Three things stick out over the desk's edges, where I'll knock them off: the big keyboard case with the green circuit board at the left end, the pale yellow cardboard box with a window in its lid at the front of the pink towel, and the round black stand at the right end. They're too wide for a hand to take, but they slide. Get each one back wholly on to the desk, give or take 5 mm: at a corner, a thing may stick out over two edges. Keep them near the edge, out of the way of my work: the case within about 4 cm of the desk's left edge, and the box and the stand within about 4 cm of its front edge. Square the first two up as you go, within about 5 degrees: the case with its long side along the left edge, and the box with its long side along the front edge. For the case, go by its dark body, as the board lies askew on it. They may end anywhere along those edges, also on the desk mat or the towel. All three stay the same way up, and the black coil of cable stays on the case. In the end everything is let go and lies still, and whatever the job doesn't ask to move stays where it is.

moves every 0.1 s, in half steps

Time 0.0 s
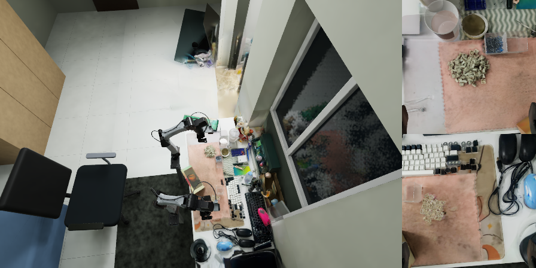C561 R519862308549587507507504400098 L510864443549587503506500400098

L495510478
L490520455
L485526435
L481526431500492498500
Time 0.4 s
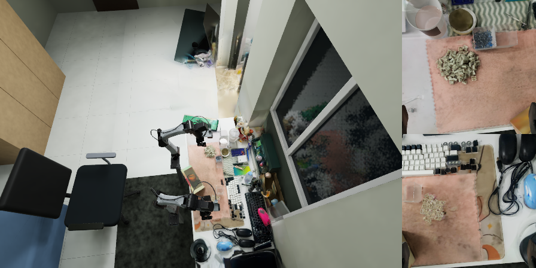C561 R519862308549587507507504400098 L508868434548588500501500400098

L485522445500488500500
L484526449500486500500
L485530445500486498500
L481532439500486498500
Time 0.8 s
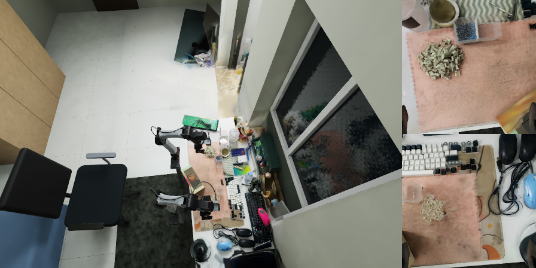C561 R519862308549587507507504400098 L505872423546589500501500400098

L477530441500484498500
L477530443500484498500
L477530445500482496500
L475530445500482496500
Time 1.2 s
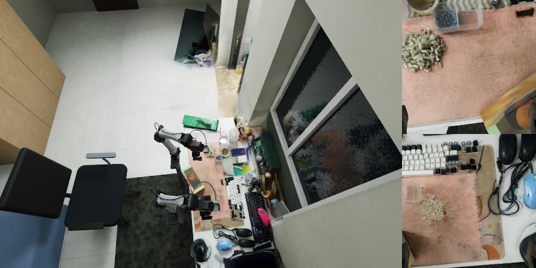C561 R519862308549587507507504400098 L500878411545589500500500400098

L471530445500482496500
L471530447498482494500
L470532449498482494500
L468532448498482494500
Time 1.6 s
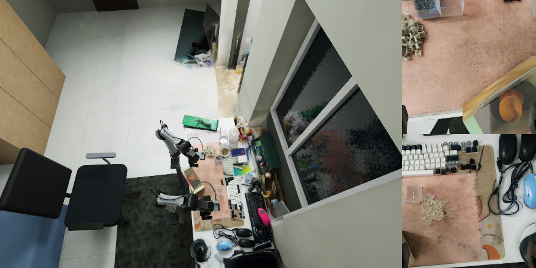C561 R519862308549587507507504400098 L493885398544590501501501400098

L468532448498482496500
L466536448500482496500
L464538448500482496500
L462538450498484496500
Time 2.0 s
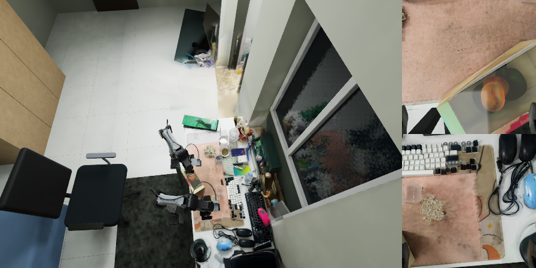C561 R519862308549587507507504400098 L485891388543590503503502400098

L458536452498484496500
L454538454498484496500
L452538456498484496500
L448538461498484494500
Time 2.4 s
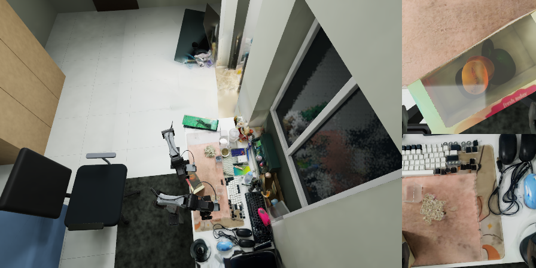C561 R519862308549587507507504400098 L475897380542591504504503400098

L446538465496486494500
L445538469496486494500
L449534474496486496500
L457530478496486496500
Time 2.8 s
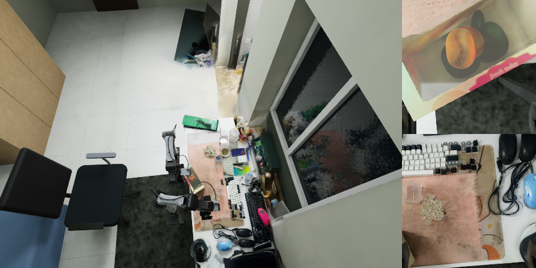C561 R519862308549587507507504400098 L465903374542591505506503400098

L465526482496488496500
L471522487496490496500
L480516491498492496500
L486514491498492496500
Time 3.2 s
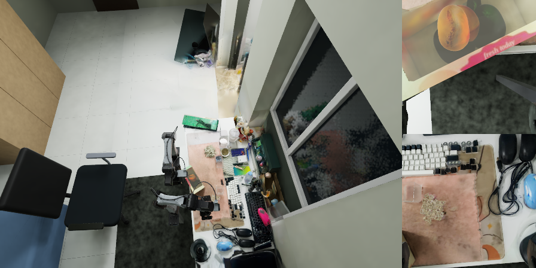C561 R519862308549587507507504400098 L460906372542590505509502400098

L488514493500494496500
L486512493
L486512493
L488512491
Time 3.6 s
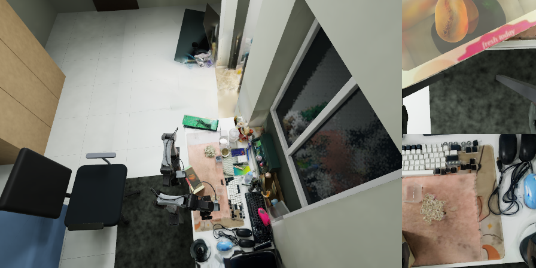C561 R519862308549587507507504400098 L457907371543590506510502401098

L488512491
L490510494
L494506494
L500504496
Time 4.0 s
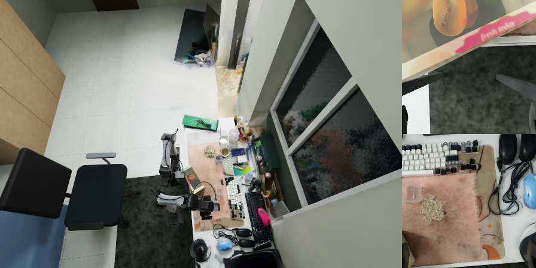C561 R519862308549587507507504400098 L456908371543590506511502401098

L500504496
L500504496
L502504496
L502504496
L502502498
L502502498
L502504498
L502502498
L502502498
L502504498
L500502498
L502502498
L502504498
L502504498
L502502498
L502502498
L502504498
L502504498
L502502498
L502504498
L502504498
L502504498
L502504498
L500528498
L500552498
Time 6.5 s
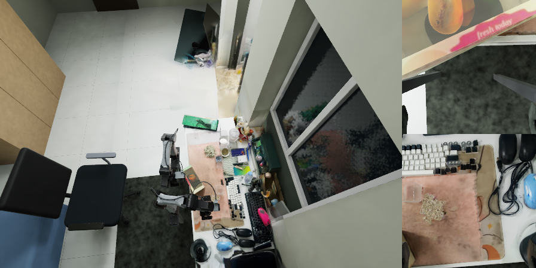C561 R519862308549587507507504400098 L455911370543590505511500401098

L500574506
L502580508
L502562508
L510556508
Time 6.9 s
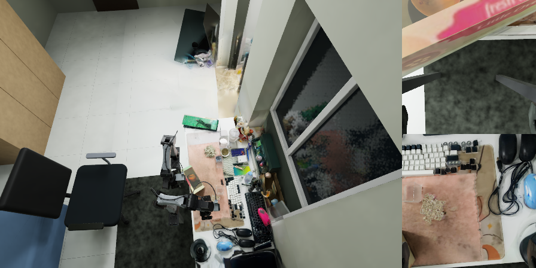C561 R519862308549587507507504400098 L455923370543590505511500401098

L516556507
L533542514
L549522520
L555504525
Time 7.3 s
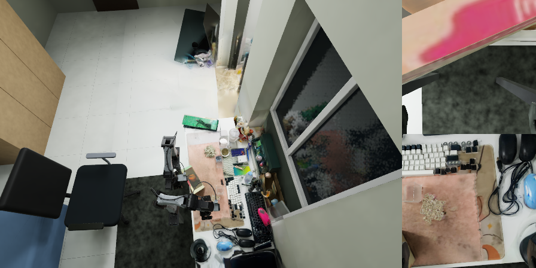C561 R519862308549587507507504400098 L460930371543590506513501401098

L551498526
L547492528500506498500
L547492530500506498500
L545492532502506498500
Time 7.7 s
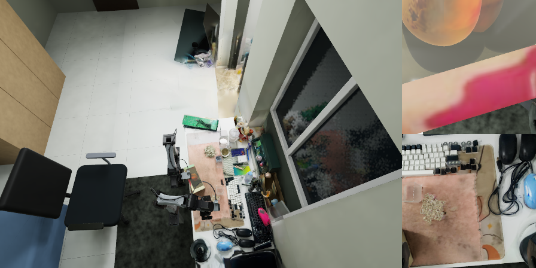C561 R519862308549587507507504400098 L466930376542590506514500401098

L543494530504508498500
L529494519502508498500
L527494517502508498500
L527494515502506498500
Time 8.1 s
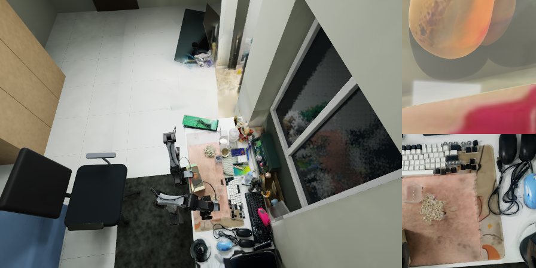C561 R519862308549587507507504400098 L471930379542590506513501401098

L529496517
L521496511502506498500
L520496511502506498500
L520494511
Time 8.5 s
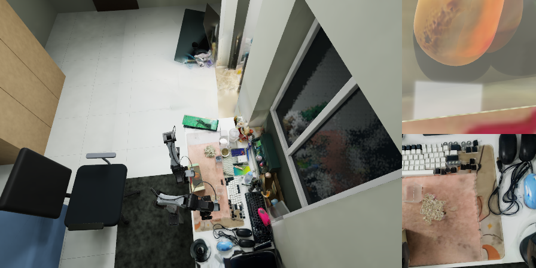C561 R519862308549587507507504400098 L474931380542590507513501401098

L521494511
L521494511
L521494511
L518494509
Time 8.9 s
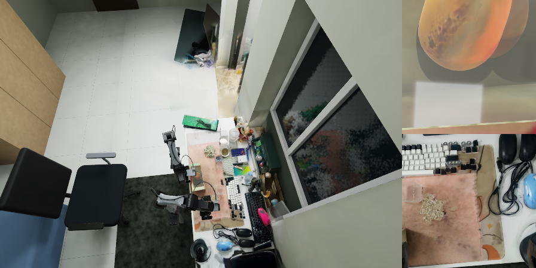C561 R519862308549587507507504400098 L476930382542590507512502401098

L512494505
L508494504
L508494502
L508494502
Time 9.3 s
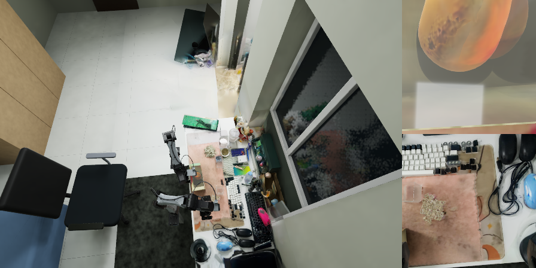C561 R519862308549587507507504400098 L476930382542590507512502401098

L508494502
L508494502
L508494502
L506496502
L504496502
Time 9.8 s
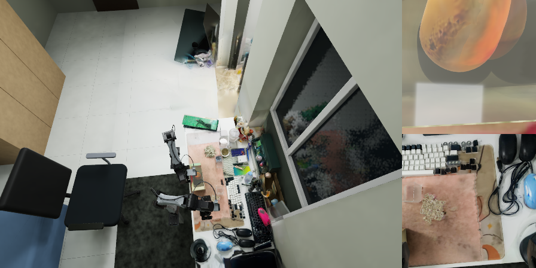C561 R519862308549587507507504400098 L477930382542590506511501401098

L504498500
L504498500
hold
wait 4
R493514482500500500460 L486478499
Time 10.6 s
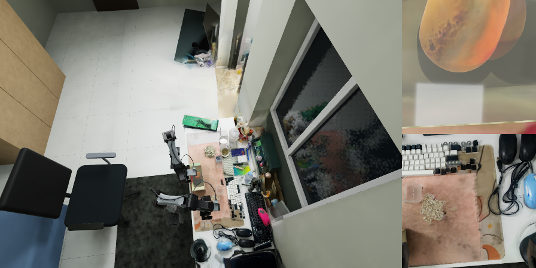C561 R519862308548587507507504400088 L477930383543590506511502401098

R486530463500500500460 L468460496
R480540449500498498460 L472430491
R476536449500492494460 L487410475488496497500
R476530457500488492468 L495410476486494497500
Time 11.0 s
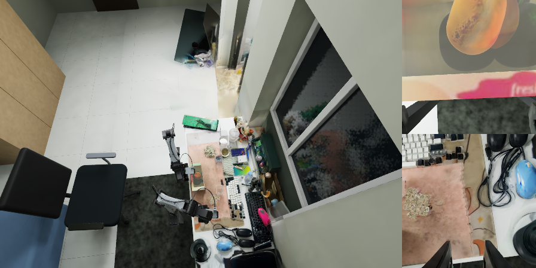C561 R516870298546589505502505400023 L474920384543590508510505401098

R476532459500486492488 L508418492488496497482
R476536457500486492500 L520426507492498500482
R476538455500486492500 L531426518494502500491
R474538455498484492500 L543446528496506500500
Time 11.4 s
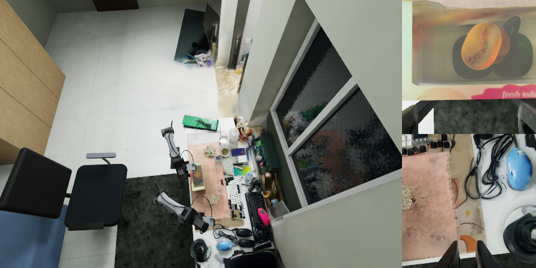C561 R511879288546589506502506400016 L478909387545589507513501401080

R474536457498484490500 L550468538498510500500
R474536457498484490500 L554486547500512502500
R485520475498484490500 L533496530502514504500
R485520475498484490500 L526508535506518508500
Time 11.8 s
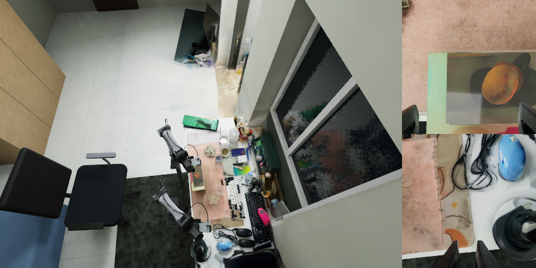C561 R506886280546588507504506400016 L488905395547588506514499401080

R482528467498486490500 L532512540504518508500
R474542455498490492500 L542510552502516508500
R485530471500488494500 L523508531502518508500
R485532471500488494500 L516510533502520508500
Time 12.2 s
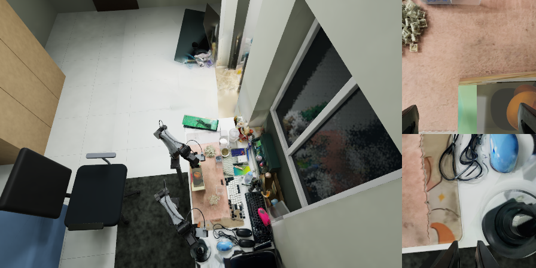C561 R501892273547588507505505400016 L495905404548588507513501401080

R480534463500488492500 L520510541500520508500
R470544455500490494500 L527508557498518506500
R483530471500488494500 L515508531498518508500
R483530471498488492500 L507510530498522508500
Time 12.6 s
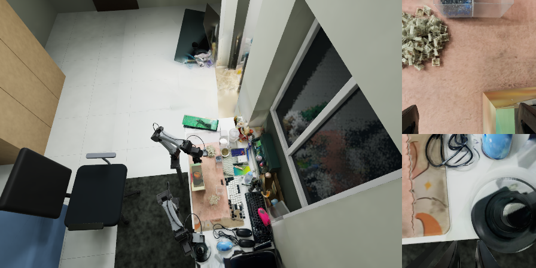C561 R496898266547588509507506400016 L501905415548588507511502401080

R478534463498490490500 L510510541496520506500
R468546454500492492500 L513508559494518504500
R479532471500490494500 L507506530494520504500
R479530471498488492500 L505508528494524504500
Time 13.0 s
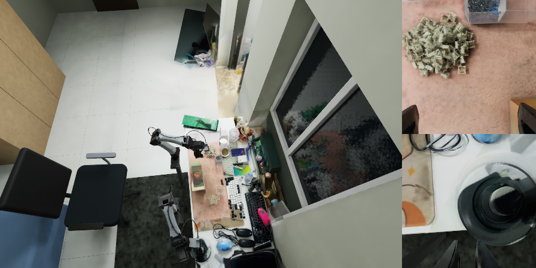C561 R490905260547588510507507401016 L503906427547588508510503401080

R474532465496490492500 L506506536492524502500
R464544456498492492500 L507506556492520502500
R477532473500492492500 L505506526492522502500
R481526477498490492500 L505506524492524502500
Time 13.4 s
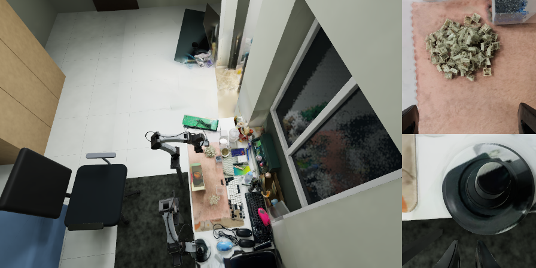C561 R484911254547587510509507401016 L503906438546588507508504400080

R479526473496492492500 L506502536490522500500
R470534465498494492500 L507500556492520498500
R481524475498494492500 L515492531492522494500
R487516477496492492500 L519484531492524490500
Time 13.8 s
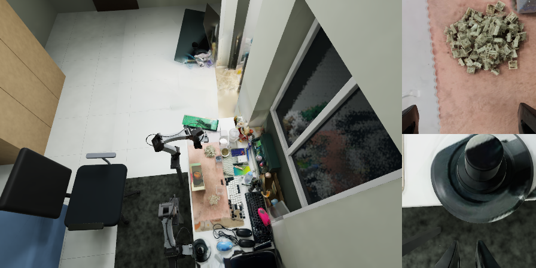C561 R479917250548587512510508401016 L501909449543590505506503400080

R489510475494494492500 L518478543493522488500
R485514471496496492500 L517478561493518488500
R491508476496496494500 L518480535492520490500
R501498480494496494500 L516480537495520488500
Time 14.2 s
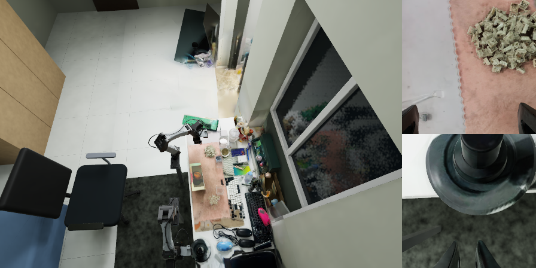C561 R476921249548587514511510401016 L500909460544590504503502400080

R505488480492496494500 L510482547495520488500
R505486480492498494500 L505484562493518488500
R507486480492498494500 L510484537492518490500
R505486480494500494500 L508486536495518488500
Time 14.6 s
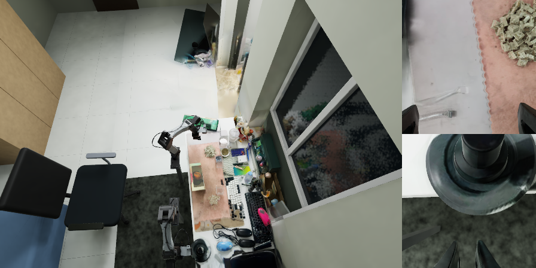C561 R476921249548587514512509401016 L498910470544590502500502400080

R505486480494500494500 L502484546495518486500
R505486480494500494500 L495488564495516488500
R507486480494500494500 L504488540495516488500
R505488480494500494500 L502488540497516486500
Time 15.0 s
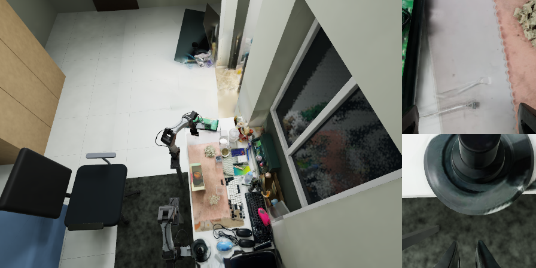C561 R476920248548587513512508401016 L494911480545590500497501400080

R505490486494500494500 L494488548495516486500
R505492488496498494500 L485492563495514486500
R507492488496498494500 L498490542497514486500
R506492490496498494500 L494492540497514484500
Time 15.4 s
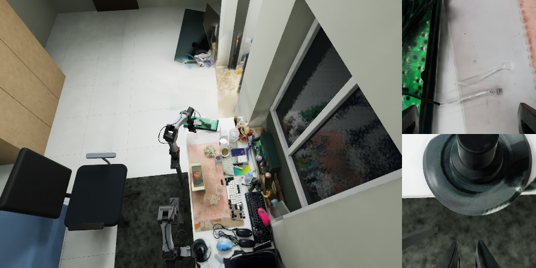C561 R476920248549586513512508401016 L489912490545589499496501400080

R504492490496500496500 L488492545497514484500
R505492488 L475498561497512484500
R504492490 L492494542499512484500
R504492490 L488494539499514484500
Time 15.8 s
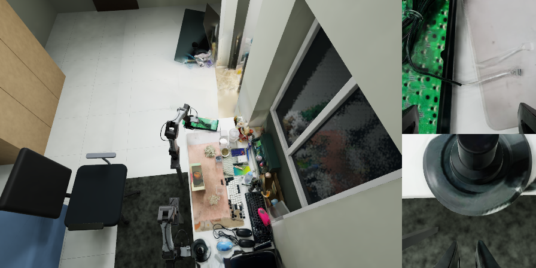C561 R476920248549586513512508401016 L481914498546589496492500400080

R504492490 L482494543499512484500
R504492490 L467502559499510484500
R504492490 L484500539499510484500
R504492490 L482498537499512484500
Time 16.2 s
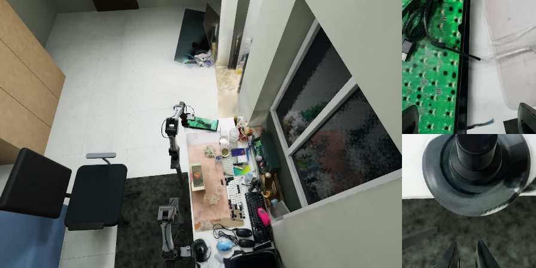C561 R476920247549586512512507401016 L473916506546589495490499401080

R502494492 L476498541499512484500
R502496494 L463504556501510484500
L480502541501508484500
L480502539501508484500
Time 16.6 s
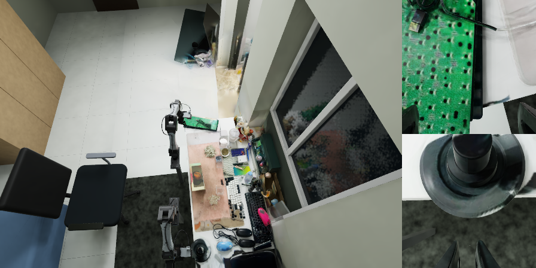C561 R477919246550586512512506401016 L465918513547588493487499401080

L474502545501508484500
L461508556501508484500
L478506541501506484500
L484504537501508486500
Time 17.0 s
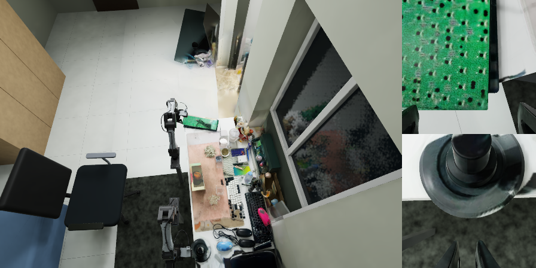C561 R477919246550586511512506401016 L457920519548587492485499401080

L486500535501506486500
L482502541501504486500
L484506533501504486500
L497502526501504488500
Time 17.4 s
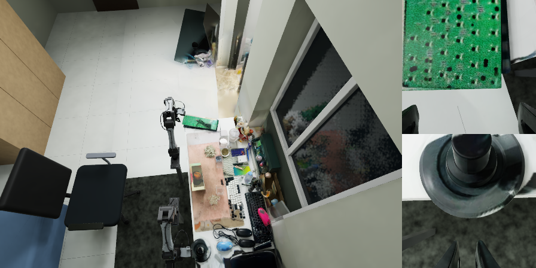C561 R477919246550586512512506401016 L451922524549587491483499401080

L501500522501502488500
L503500520499502488500
L501502520499500488500
L501504518499500488500
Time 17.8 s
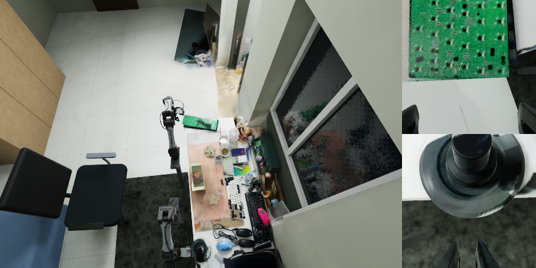C561 R477919246550586512512506401016 L448922527549587490481500402080

L503502516499500488500
L503500516499500488500
L505500516499500488500
L509500512498500490500
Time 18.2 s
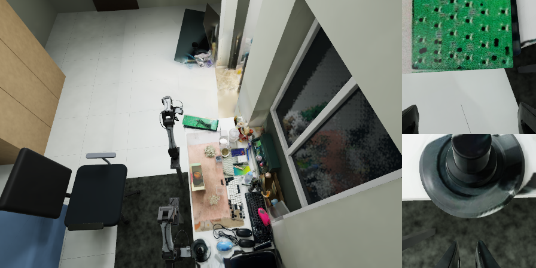C561 R477919246550586512512506401016 L446923528549586490480500402080

L514500511498500490500
L516500507496498490500
L516500507496498490500
L516500505496498490500
L516500507496498490500
L516498507496498490500
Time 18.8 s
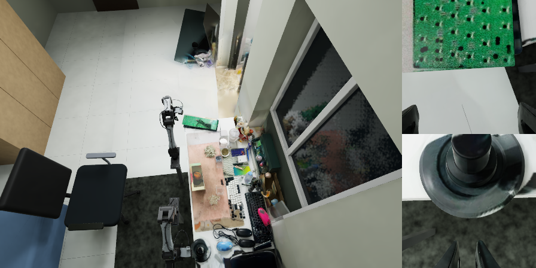C561 R477919246550586512512506401016 L446923529549586490480500402080

L516500507496498490500
L516500507496498490500
L516500505496498490500
L516500505496498490500
L516500505496498490500
L516500505496498490500
L516500505496498490500
L516500505496498490500
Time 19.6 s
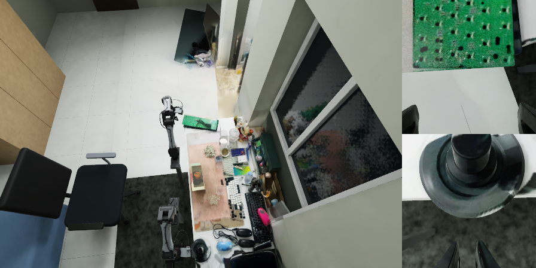C561 R477919246550586512512506401016 L446923529550586489480500402080

L516498505498498490500
L514496505500498492500
L510494504500498494500
L508496502
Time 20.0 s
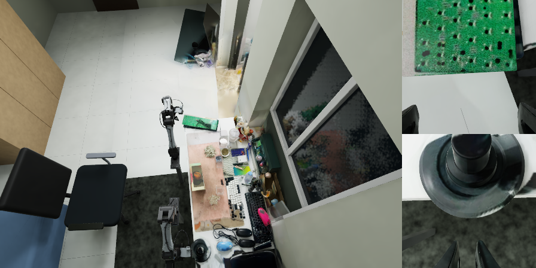C561 R477919246550586512512506401016 L447923529552585489480500402080

L508496502
L506498502
L506498502
L506498502
L506498502
L506498502
L506498500
